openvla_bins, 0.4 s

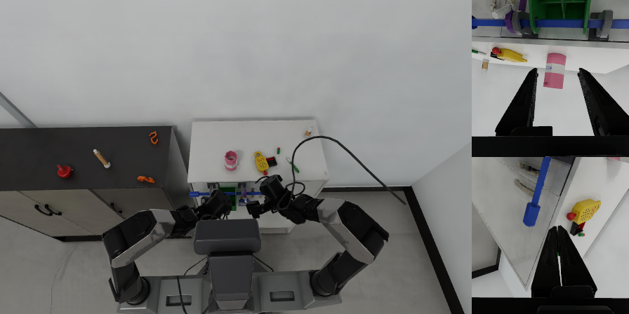R 116 132 956, -20 -12 97, -34 -92 -18, 4. L -53 149 948, 24 -25 94, -97 -11 22, 45. Camera 958, 1 -52 -86

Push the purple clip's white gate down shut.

105 137 132 130 145 75 8 92 102 123 130 104 93 91
